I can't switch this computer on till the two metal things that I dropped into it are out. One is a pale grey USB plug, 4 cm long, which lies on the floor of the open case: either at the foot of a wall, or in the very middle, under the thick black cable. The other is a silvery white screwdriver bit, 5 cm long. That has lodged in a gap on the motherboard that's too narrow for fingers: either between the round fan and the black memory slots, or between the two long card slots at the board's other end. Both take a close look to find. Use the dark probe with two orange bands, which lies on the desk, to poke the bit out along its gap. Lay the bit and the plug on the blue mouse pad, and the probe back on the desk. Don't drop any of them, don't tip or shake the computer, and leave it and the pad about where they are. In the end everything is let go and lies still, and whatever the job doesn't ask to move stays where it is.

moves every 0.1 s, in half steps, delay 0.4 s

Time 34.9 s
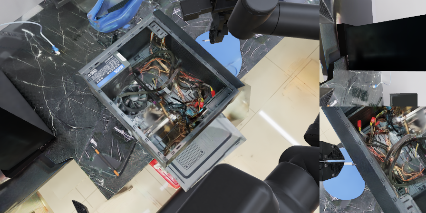C572 R544692374499600501482499598004e611633331 L419719246445525580583501556109e508687129

R529564565498538501497
R522582550497536499497
R517592544499536498497
R507604532496532498497
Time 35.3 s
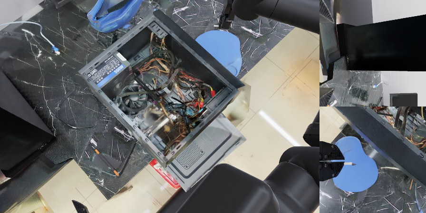C572 R553701390497600501511500599004e609635333 L419719246445525580583501556109e508687129

R501614523496530498497
R497612514498524497497
R497606507498518497497
R495588503499510498497
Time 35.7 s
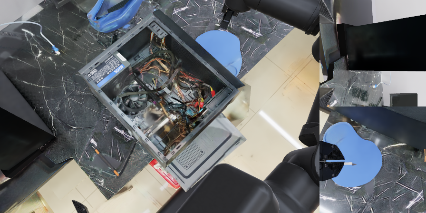C572 R558718400498600500536501593004e601640336 L419719246445525580583501556109e508687129

R497574502
R498550504
R497534502
R495512503
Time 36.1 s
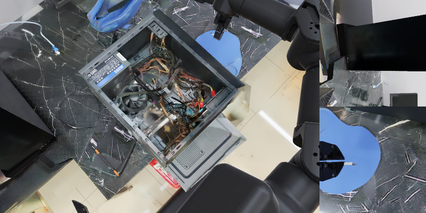C572 R558738403500600499550501587004e591649338 L419719246445525580583501556109e508687129

R495500503
R496496505
R495496503
R495496503
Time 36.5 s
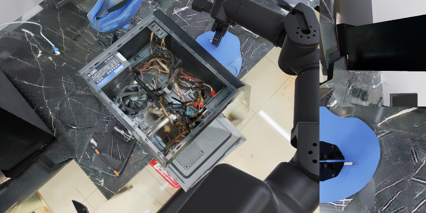C572 R558751403501600498551501586004e587655338 L419719246445525580583501556109e508687129

R495496503
R498498504
R498498504
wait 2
R498498501500500500517
R498498501500500500517
R500500500500500500513
R500500500500500500505
hold
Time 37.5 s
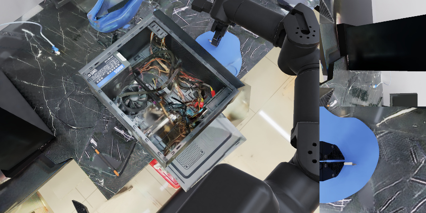C572 R558751403500600499551501586005e587655338 L419719246445525580583501556109e508687129

hold
hold
R500480500
R502462499
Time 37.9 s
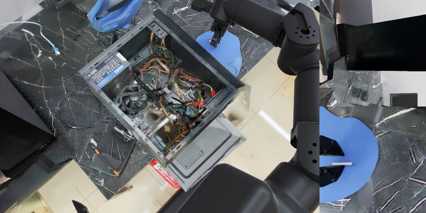C572 R557751403500600499551501586019e587654338 L419719246445525580583501556109e508687129

R503424498500498500506
R507398493499494498506
R509376492501490502509
R510368486501486502507
R514370481503484505505
R512378475506482508500
